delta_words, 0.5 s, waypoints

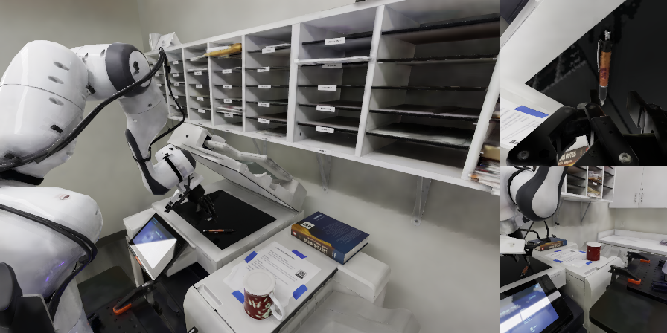R -156 536 872, 50 87 -2, 3 1 100, 35. Camera 616, 0 34 94, 100 1 0

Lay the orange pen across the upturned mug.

R right 30 down 50 near 4 ccw 4 open 1
